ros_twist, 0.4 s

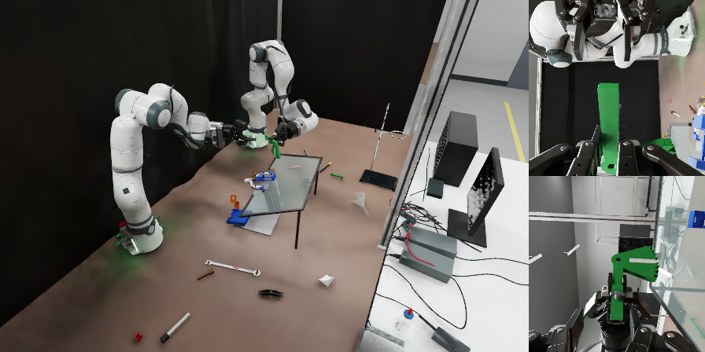R 247 61 378, 97 25 2, 3 -4 -100, 52. L 348 73 369, -26 -97 2, 1 -3 -100, 18. Camera 954 -1103 1122, -39 70 -60, 88 48 0

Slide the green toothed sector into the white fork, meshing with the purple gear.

right_twist: {linear: {x: 0.012, y: 0.002, z: 0.000}, angular: {x: 0.00, y: 0.00, z: 0.00}}
right_gripper: {position: 0.052}
left_twist: {linear: {x: 0.000, y: 0.000, z: 0.000}, angular: {x: 0.00, y: 0.00, z: 0.00}}
left_gripper: {position: 0.000}
